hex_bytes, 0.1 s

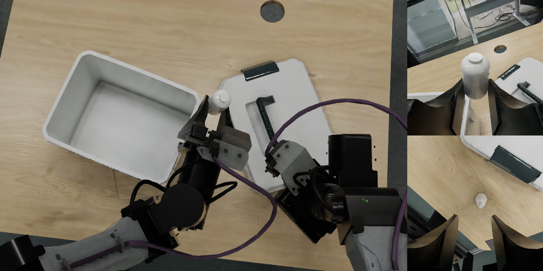R 185 868 66, -26 95 16, 68 7 73, 45. L 19 759 226, 30 -5 95, 92 28 -27, 30. Camera 949, 0 97 23, 100 0 0

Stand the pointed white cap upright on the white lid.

7FC80281D7F27D780578E800800800800800800FFF
